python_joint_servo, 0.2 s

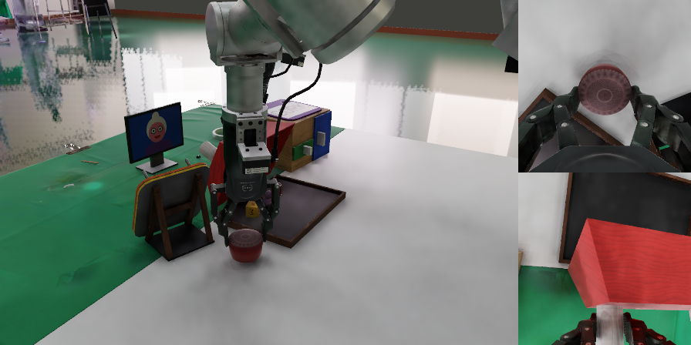R joints 76 -2 -112 25 33 -75 -89, 515 -52 131, 7 26 -96, -12 96 25, 31. L joints -52 -39 153 -82 -51 70 97, 331 217 47, 4 -4 -100, 71 70 0, 63. Camera -96 820 501, 50 -76 -40, -84 -55 0
right.servo_j([1.318, -0.030, -1.957, 0.439, 0.579, -1.313, -1.556])
right.gripper.move(0.031)
left.servo_j([-0.908, -0.679, 2.668, -1.430, -0.892, 1.217, 1.694])
left.gripper.move(0.063)

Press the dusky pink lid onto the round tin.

right.gripper.move(0.000)
left.servo_j([-0.902, -0.664, 2.673, -1.396, -0.887, 1.195, 1.708])
left.gripper.move(0.022)
